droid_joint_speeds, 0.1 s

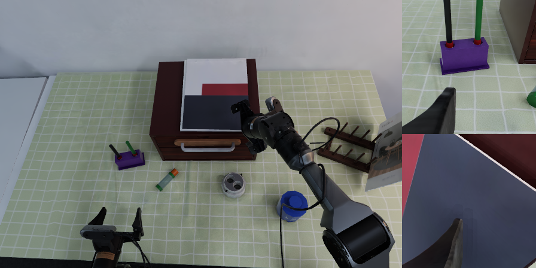R joints 30 102 -96 1 51 86, 419 -51 225, 48 29 -83, -72 -42 -56, 99. L joints 3 0 -1 -6 24 3, 169 300 146, 95 3 -30, 3 -100 0, 100. Camera 3 -11 945, 47 10 -88, 7 -99 -8

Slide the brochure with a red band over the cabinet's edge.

[0.02, -0.03, 0.14, -0.08, -0.10, 0.02, 0.00, 0.00, 0.00, 0.00, 0.00, 0.00, 0.00, 0.00]
